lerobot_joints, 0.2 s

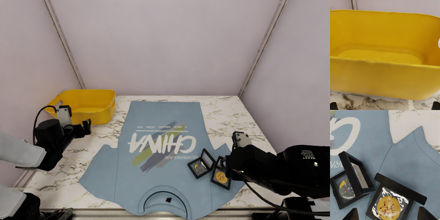R joints 71 56 38 -51 34 66, 156 -243 111, 63 9 -77, 0 -99 -12, 60. L joints -3 90 14 61 -8 -5, 372 413 97, 96 12 -24, 13 -99 3, 94. Camera -85 -1 561, 77 -1 -64, 0 -100 1
{"right_j1.pos": 70.8, "right_j2.pos": 56.1, "right_j3.pos": 38.2, "right_j4.pos": -50.9, "right_j5.pos": 33.6, "right_j6.pos": 66.3, "right_grip.pos": 63, "left_j1.pos": -2.5, "left_j2.pos": 89.9, "left_j3.pos": 14.5, "left_j4.pos": 60.5, "left_j5.pos": -8.0, "left_j6.pos": -5.0, "left_grip.pos": 100}

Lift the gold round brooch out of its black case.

{"right_j1.pos": 84.2, "right_j2.pos": 71.4, "right_j3.pos": 41.0, "right_j4.pos": -59.5, "right_j5.pos": 42.4, "right_j6.pos": 89.7, "right_grip.pos": 63, "left_j1.pos": -2.5, "left_j2.pos": 89.9, "left_j3.pos": 14.5, "left_j4.pos": 60.5, "left_j5.pos": -8.0, "left_j6.pos": -5.0, "left_grip.pos": 100}
